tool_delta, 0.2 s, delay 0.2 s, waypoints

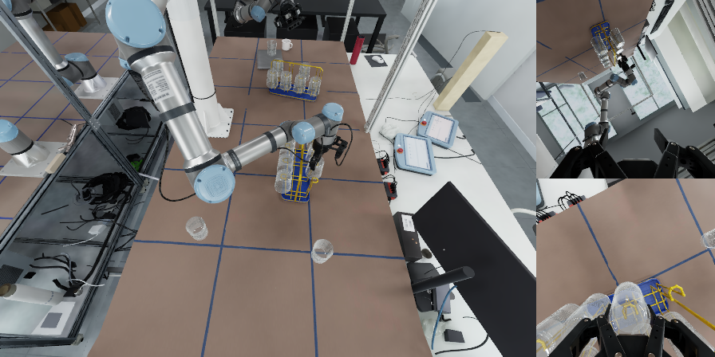R 237 839 669, 0 100 0, -51 0 -86, 71. L 108 476 1288, -1 -3 -100, 86 -50 0, 88. Camera 1004, 1 82 57, 100 -1 0

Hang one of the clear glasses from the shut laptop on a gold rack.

R500500498500500500509 L500500500500500499499
